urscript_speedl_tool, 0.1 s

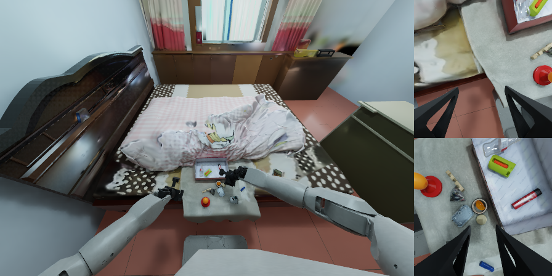R 140 897 346, -41 90 12, 30 1 95, 47. L -228 885 256, 10 93 36, 97 0 -26, 88. Base. Camera 991, -1 75 66, 100 1 0

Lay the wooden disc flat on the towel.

speedl(in_tool([-0.002, 0.019, -0.010, -0.03, -0.06, -0.12]), a=5) # right
rq_move(122) # right
speedl(in_tool([0.000, 0.000, 0.000, 0.00, 0.00, 0.00]), a=5) # left
rq_move(0) # left
set_base([0.000, 0.000, 0.00])
